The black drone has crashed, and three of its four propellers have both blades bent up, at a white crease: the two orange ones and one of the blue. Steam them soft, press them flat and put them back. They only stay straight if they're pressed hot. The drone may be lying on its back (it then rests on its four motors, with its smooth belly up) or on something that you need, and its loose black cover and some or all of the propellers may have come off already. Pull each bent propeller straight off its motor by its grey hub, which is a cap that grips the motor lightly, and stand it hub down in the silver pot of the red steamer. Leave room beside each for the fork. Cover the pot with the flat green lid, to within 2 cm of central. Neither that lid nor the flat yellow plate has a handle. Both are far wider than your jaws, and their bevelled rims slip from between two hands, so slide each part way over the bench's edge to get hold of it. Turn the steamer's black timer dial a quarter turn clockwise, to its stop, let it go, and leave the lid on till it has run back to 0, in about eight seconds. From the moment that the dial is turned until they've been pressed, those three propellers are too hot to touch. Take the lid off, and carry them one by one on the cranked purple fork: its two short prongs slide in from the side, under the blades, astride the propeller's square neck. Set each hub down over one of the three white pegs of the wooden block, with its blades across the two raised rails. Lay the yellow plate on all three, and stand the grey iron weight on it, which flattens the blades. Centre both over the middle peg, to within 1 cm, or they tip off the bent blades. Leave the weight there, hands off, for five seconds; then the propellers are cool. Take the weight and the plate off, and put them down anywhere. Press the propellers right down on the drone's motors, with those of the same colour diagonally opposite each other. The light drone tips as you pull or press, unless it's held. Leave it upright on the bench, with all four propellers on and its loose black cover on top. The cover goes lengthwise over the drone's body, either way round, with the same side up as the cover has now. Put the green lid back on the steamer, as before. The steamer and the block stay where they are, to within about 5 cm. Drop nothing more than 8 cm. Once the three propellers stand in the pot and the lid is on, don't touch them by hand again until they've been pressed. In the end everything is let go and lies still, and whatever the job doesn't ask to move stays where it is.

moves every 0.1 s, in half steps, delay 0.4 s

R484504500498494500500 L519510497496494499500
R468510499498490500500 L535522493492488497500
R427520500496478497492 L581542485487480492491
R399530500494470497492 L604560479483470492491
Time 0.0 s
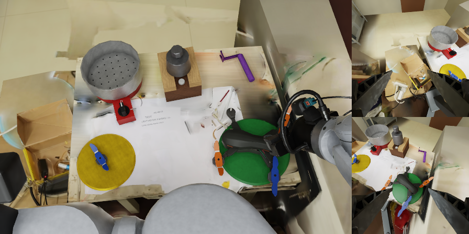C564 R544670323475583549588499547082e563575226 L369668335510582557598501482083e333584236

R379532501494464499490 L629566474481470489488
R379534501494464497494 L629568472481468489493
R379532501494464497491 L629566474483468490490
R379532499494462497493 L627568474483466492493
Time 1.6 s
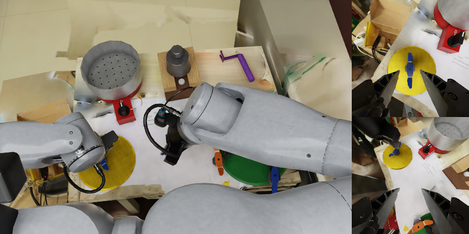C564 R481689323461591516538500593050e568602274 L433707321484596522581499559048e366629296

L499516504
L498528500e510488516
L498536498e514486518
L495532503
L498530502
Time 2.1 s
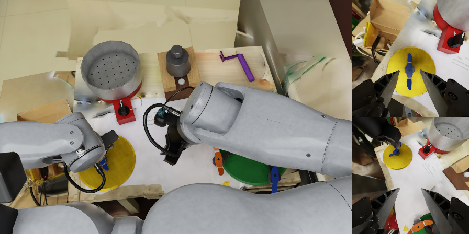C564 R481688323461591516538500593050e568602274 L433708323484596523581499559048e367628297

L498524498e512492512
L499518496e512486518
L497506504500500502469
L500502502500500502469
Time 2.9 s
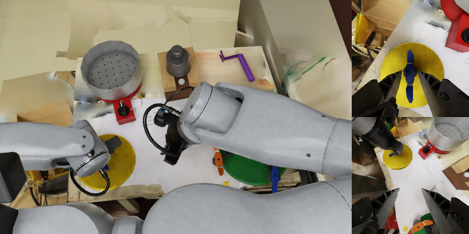C564 R481688323461591516538500593050e568602274 L433717322484596522581500559030e370626300

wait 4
L500484500
L500470500
R482508501 L501442524500508502490
R463514503 L499422548500518502490e495426532
R421528503498496498500 L498412587502528502490e497408536
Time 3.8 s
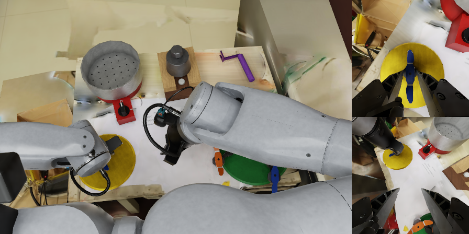C564 R481688323461591516538500593050e568602275 L433716322484596522581500559030e370624301

R390538505499494496500 L490414610503536507490
R368540503498490500500 L488426624503538508490
R366542501496490499500 L490436628503540508490
R370542502496492497494e395552596 L492448630503542508490e521440521
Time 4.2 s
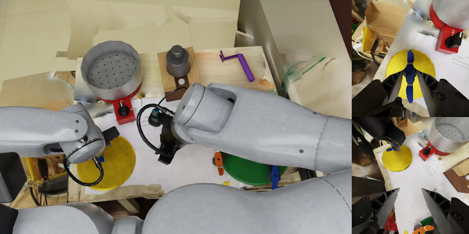C564 R472692325463592516538499592050e562609284 L432701332485596522590504544030e369614305

R368540501498492498494e386538591 L491456632501544508490e529448522
R374538508501492496495 L487472634503544510490
R370538506500492498500 L487484634503544510490
R370542502498492498500e369522554 L488504630500544512490
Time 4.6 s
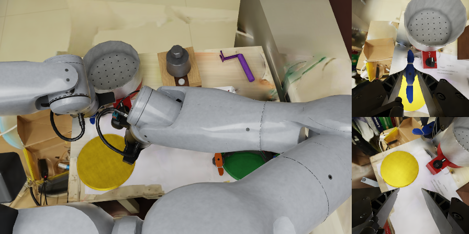C564 R451700326464592513535501594048e547620299 L431691353487596526598508517030e371603309

R371542500496494497500e362506547 L487518634502542512490
R402528508501494496500 L490522600501530510490
R429518504 L491520563499520508490
R466510499 L498512530499510504490
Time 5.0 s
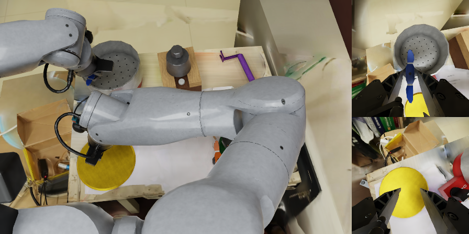C564 R427708327466593510531501595043e525627311 L429688380490595531597516482030e379598313

R488506496e484486510 L499506508
R501504496e495486509 L502504498
R501500506
hold
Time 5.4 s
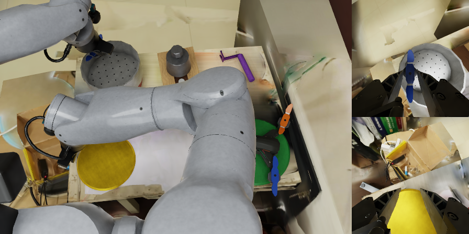C564 R412712329467594510528500596043e509627316 L427691395491594533592521466030e389600316

hold
hold
hold
hold
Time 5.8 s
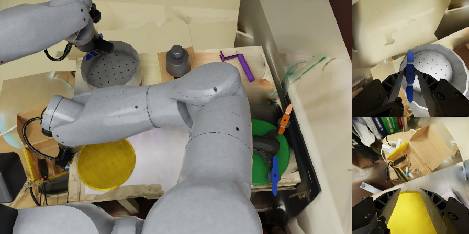C564 R412712329467594510528500596043e507626317 L427691395490594533592521466030e390601316

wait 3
L500506500
L500514502
L500532502
L500546500
L500554498
L500556498e526520500
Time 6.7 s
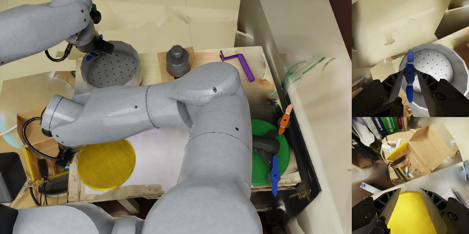C564 R412712329467594510528500596043e507626317 L427692395491594533592521466030e391602316

L500546498e522514499
L496534499
L498520500
L500512500
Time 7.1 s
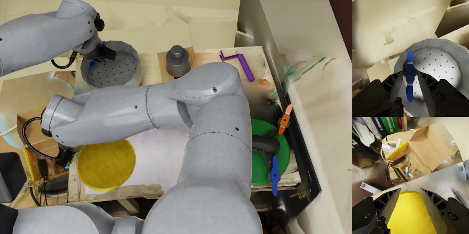C564 R412712329467594510528500596043e507626317 L428702395491594533592520467030e394606316

L500504502500500498514
L500502500500500500507
hold
hold
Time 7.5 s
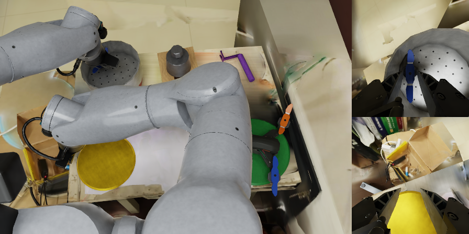C564 R412712329467594510528500596043e507626317 L427707395491594533592521466030e397609315

hold
hold
hold
hold
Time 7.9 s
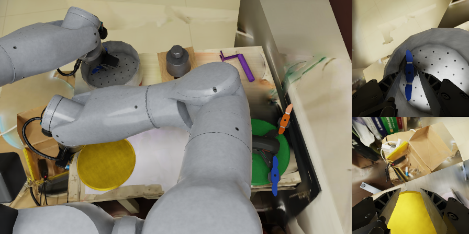C564 R412712329467594510528500596043e507626317 L427707395491594533592521466037e397609315

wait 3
R502508500 L500490500
R502514500 L500480500
R503526496 L502456502
R501534494e485488508 L501438504
R507530491e488482510 L493424491503500496500
R514514498 L485418478503498494500
R533504493 L460436440505494491500e394432477
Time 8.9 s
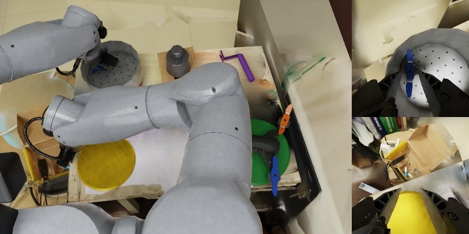C564 R412715329467594510529499596043e507626317 L427704394490594532592521466037e394606316

R553502483 L444454409506492489500e373440458
R563502485 L427474387503492490504
R561506484e546478501 L435476390504490488500
R565508485e546476501 L435484388504490488505
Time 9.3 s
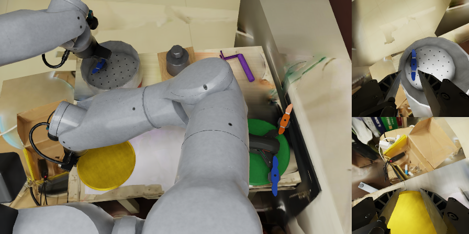C564 R414718327467594510528500596043e508624318 L424690389493594534593518469037e381597313

R571506484 L435486392504490486500
R575506482 L433492389504490486500
R576506480 L435494390504490486500
R574506480 L435502388502490488500e418522367
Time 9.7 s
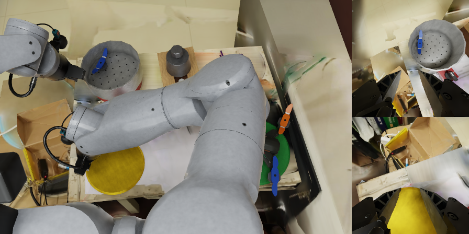C564 R424718324466593510528500596043e517622317 L410686367497593537596513476041e358590300

R574506480 L435506388502488486500e430528351
R574504480 L450508412502490488505
R574506478 L467508437499492492505
R572506478 L486504470
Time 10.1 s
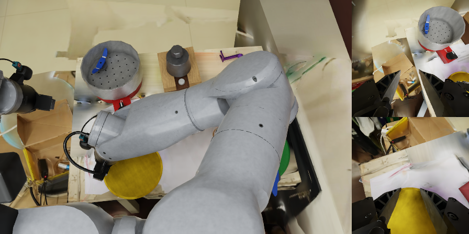C564 R437718321466594510528500596043e527618315 L397685345502592540598506482043e340590279

R568504479 L498502488
R563504481
R557504484
R557504484
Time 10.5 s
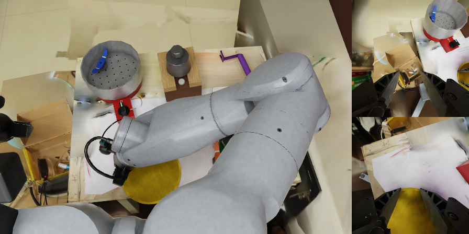C564 R449718318466593510528499596043e537615311 L389687332505591540599500488047e333593261

R563504481
R549506485
R530504490
R515504492
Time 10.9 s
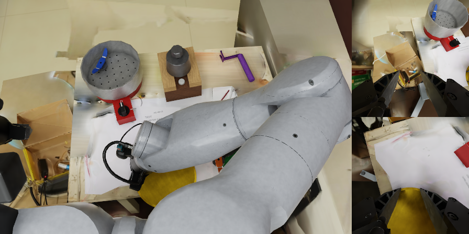C564 R459718315466593510528499596043e544612307 L389687332505591540599500487047e332593260

R509502495
R507504495
R507504495
R507504495
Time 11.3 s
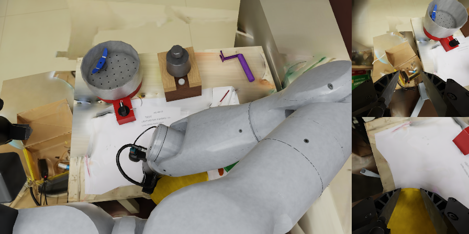C564 R465718313467594510528500596043e548610304 L389687332505591540599500487047e332593260

R507504495
R507504495
R505502497
R503500496
R498496498
R496480499
R492464503
R524442516503498507500
R559430525507500511500
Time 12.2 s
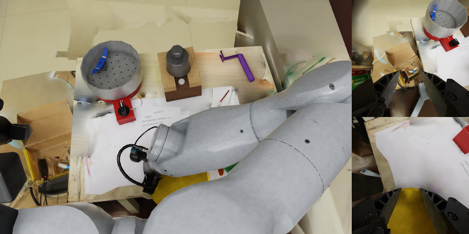C564 R466718313468594509529500596043e550608303 L389687332505591540599500487047e332593260

R594432536507504511506
R604434537506504513506
R613446542506506515510
R615456543508508515507
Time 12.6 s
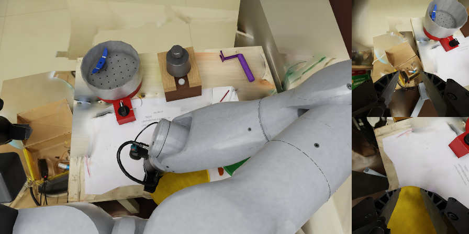C564 R470709313464593509526501597043e555603296 L389687332505591540599500487047e332593260

R621472544508508515509
R621480542506508515506
R626496540506506513510
R624506540508504513507
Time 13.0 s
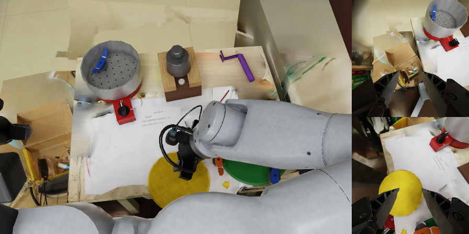C564 R491699319455589511525501597054e568596274 L389687332505591540599500487047e332593260

R622526536506504513509
R617538531504504513506
R588538519501502506506
R561528513500500502500
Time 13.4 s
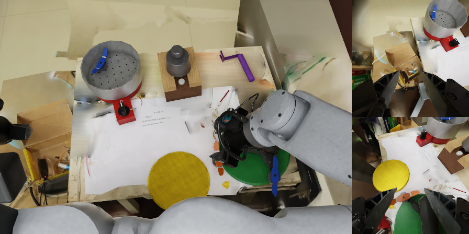C564 R514697326445582515527500596066e571596261 L389687332505591540599500487047e332593260

R525514506
R508506501
hold
R496500501
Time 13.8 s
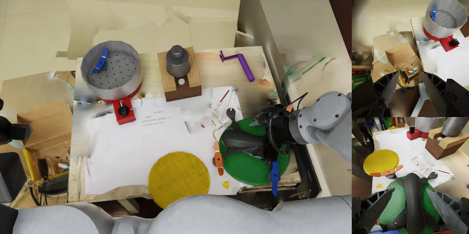C564 R532703331440577519529500596073e571596265 L389687332505591540599500487047e332593260

R496500501
hold
hold
hold
R498504502
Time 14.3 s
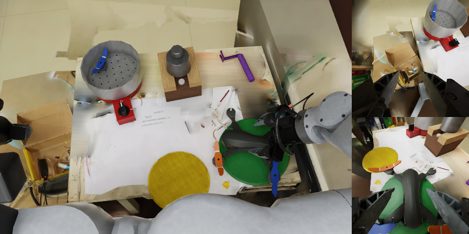C564 R533704331440578518529500596074e570596268 L389687332505591540599500487047e332593260

R498512502
R500526500
R500538498
R499542494
R499540494
R501530494
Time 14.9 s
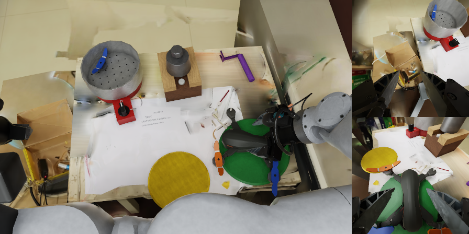C564 R533706332439577519529499596074e569597270 L389687332505591540599500487047e332593260

R501522494
R501512496498498500467
R501506496498498500467
R500502498500500500479
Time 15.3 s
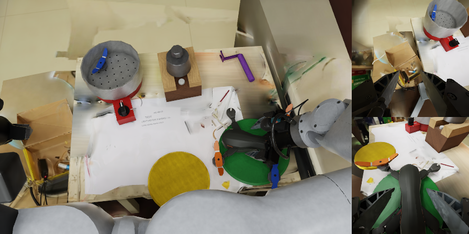C564 R533713331439577519529499596074e568598277 L389687332505591540599500487047e332594260

R502502498500500500486
R502502498500500500486
R502502498498500498486
hold
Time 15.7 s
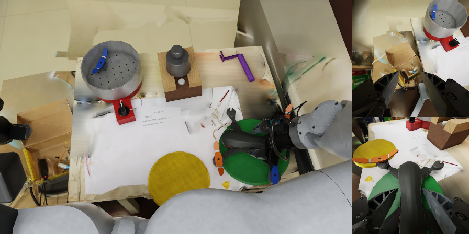C564 R532714331439577518528500596056e567599278 L389687332505591540599500487047e332594260

hold
hold
hold
hold
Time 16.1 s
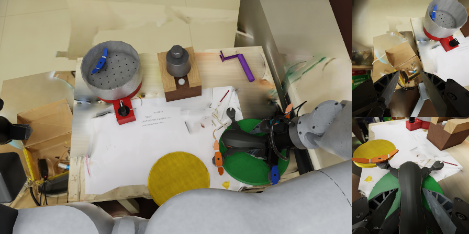C564 R532714331439578518528500596056e567599278 L389687332505591540599500487047e332594260

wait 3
R502490498
R502480498
R500472502
R499470508
R499480506
R499488506
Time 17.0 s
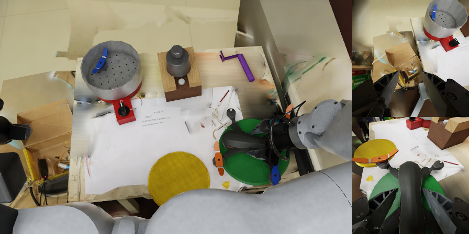C564 R533713330440578517528501596056e568598277 L389687332505591540599500487047e332594260

R499494504
R499496504
R499496504
R499496504
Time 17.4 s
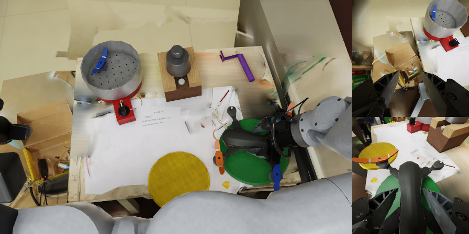C564 R533710330440578517528501596056e569597273 L389687332505591540599500487047e332594260

R499498504
hold
hold
hold
R492500499
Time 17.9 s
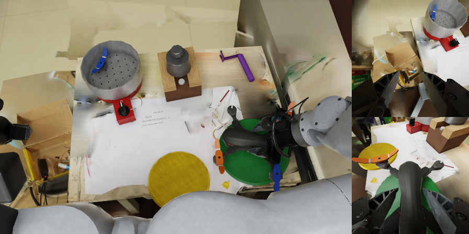C564 R533709331440578518528500596056e569597273 L389687332505591540599500487047e332594260

R484500498
R466500497
R456498496
R428498492
R407498489
R393496487
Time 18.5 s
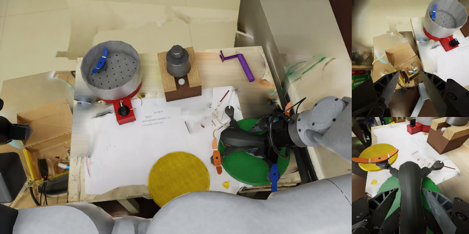C564 R530710331440578518528500596056e569597273 L389687332505591540599500487047e332594260

R393496485
R393498483
R394500481
R392500480
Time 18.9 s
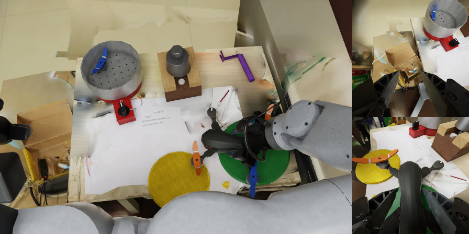C564 R513709329441578519529500596056e568597274 L389687332505591540599500487047e332594260

R392500480
R392500479
R392500479
R392502479
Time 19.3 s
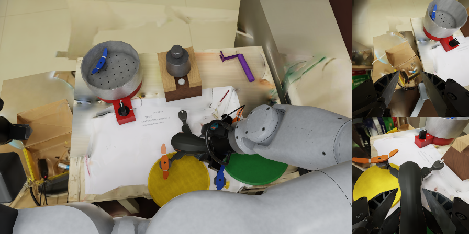C564 R493709327441578519530499595056e566598281 L389687332505591540599500487047e332594260

R390502478
R390502478e454536554
R390500478e450540551
R404502482
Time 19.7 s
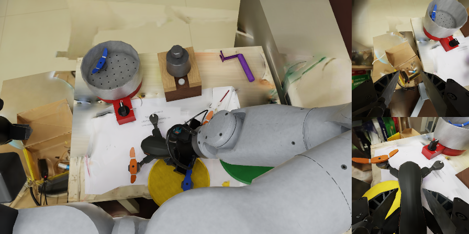C564 R473709325441578519530499595056e560602292 L389687332505591540599500487047e332594260

R417504488
R428506498
R431504504
R435504505
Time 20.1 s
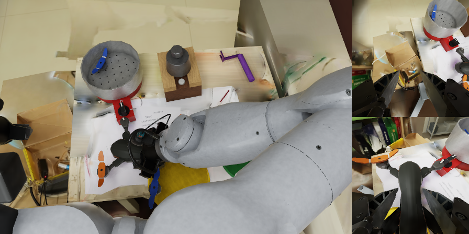C564 R453709323440578519529500596056e551608302 L389687332505591540599500487047e332594260

R437506505
R453516501
R468522499
R486524498
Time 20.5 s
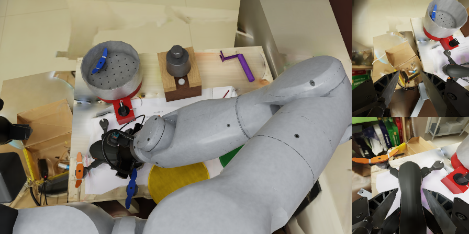C564 R440710324440578518529500596056e542613309 L389687332505591540599500487047e332594260

R494520497
R499514496
R501512496
R501506496
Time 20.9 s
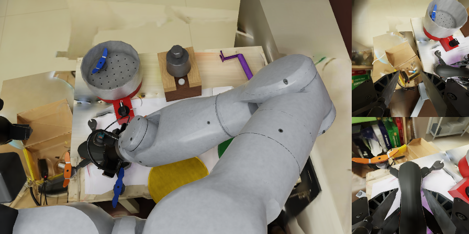C564 R433713325440578518528500596056e536616312 L389687332505591540599500487047e332594260

R501504496
R501504496
R501504496
R501504496
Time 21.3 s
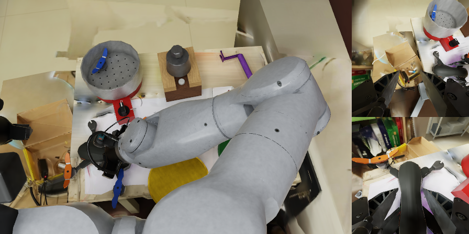C564 R433715325440578518529500596056e534617312 L389687332505591540599500487047e333594260

R503504496
R503504496
R503504496
R503504496
R503504496 L514508488500496500500
R503504496 L525518477500494500500
R503504496 L556538447496490499500
R503504496 L577552428494484499500
R503504496 L591562414492484499500
R503504496 L591562414492486499500
R503504496 L572548432492492499500
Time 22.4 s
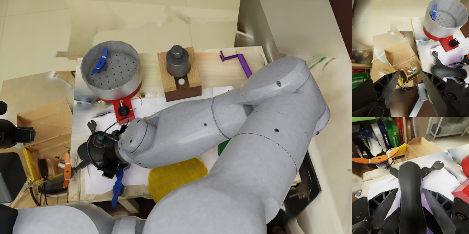C564 R433715325440578518528500596056e534617312 L394690329502591542600500495047e334596266

R503504496 L553534451494496499500
R503504496 L525516479
R503504496 L511506492
R503504496
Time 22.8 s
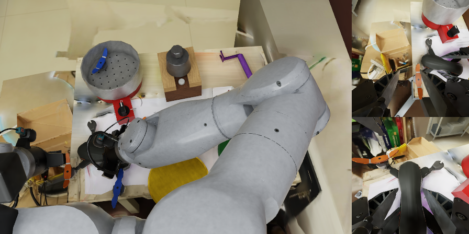C564 R433715325440578518528500596056e534617312 L409700314498592538600500506047e340602280

R503504496
R503504496
R503504496
R503504496
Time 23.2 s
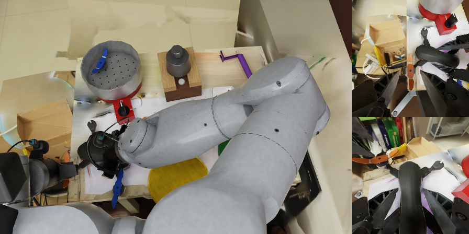C564 R433715325440578518528500596056e534617312 L413702311497593537600500507047e344606285

R503504496
R503504496 L500508502
R503504496 L500516502
R503504496 L502528500500498500500
R503504496 L500538498
R503504496 L501538496
R503504496 L499534496
R503504496 L501524496
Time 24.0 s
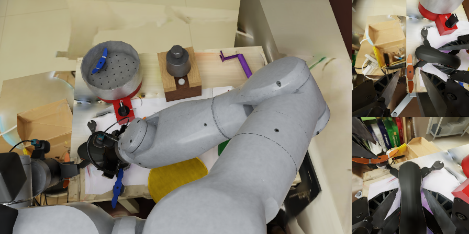C564 R433715325440578518528500596056e534617312 L413705312497592538600500508047e345608286

R503504496 L501518496
R503504496 L501510496500500500470
R503504496 L499504496500500500470
R503504496 L499502496498500500482
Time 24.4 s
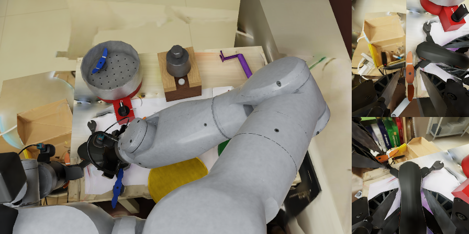C564 R433715325440578518528500596056e534617312 L413711312497593538600500509047e347610287

R503504496 L498502498498500500488
R503504496 L498500498498500500488
R503504496 L498500498500500500488
R503504496
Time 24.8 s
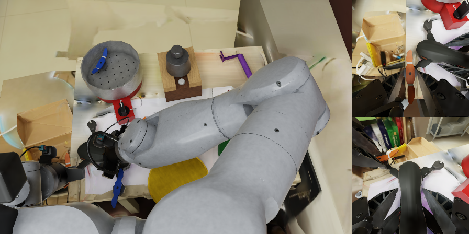C564 R433715325440578518528500596056e534617312 L413712312497592538600500509031e347611288

R503504496
R503504496
R503504496
R503504496
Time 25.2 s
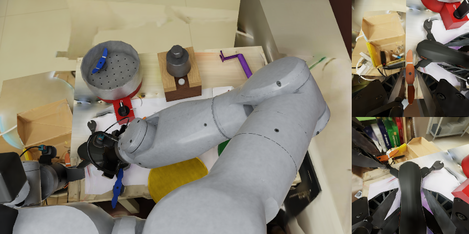C564 R433715325440578518528500596056e534617312 L413712312497592538600500509031e347611287

R503504496
R503504496
R503504496
R503504496 L500498500
R503504496 L500494500
R503504496 L502486500
R504504499 L502478500
R504504499 L504464501
R504504499 L503452505
R504504499 L505456509
R504502499 L505466509
